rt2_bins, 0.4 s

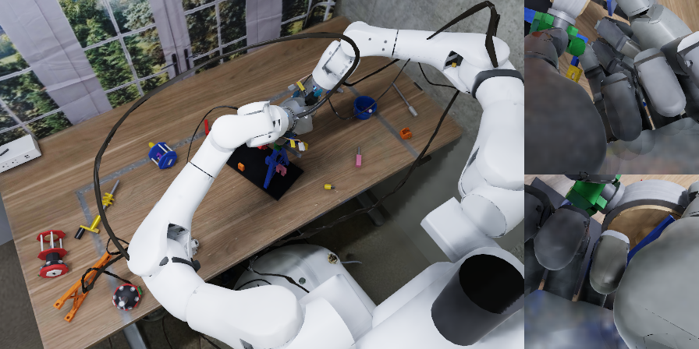R 512 -73 205, -28 89 -36, -11 34 93, 77, tips -69 -111 238, -70 -206 237, -24 -130 145, -1 -129 144, 15 -132 138. L 465 -88 236, 50 17 -85, 28 -96 -3, 11, tips -51 158 218, -52 178 219, -26 152 124, -7 162 127, 13 158 114. Camera -15 290 1093, 42 -27 -87, -54 -84 0

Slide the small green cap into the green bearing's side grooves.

0 128 128 128 128 128 128 160 128 128 128 128 128 128 128 128 128 128 128 128 128 128 128 130 128 128 128 128 128 255 128 128 128 128 128 128 128 128 128 128 128 128 128 128 128
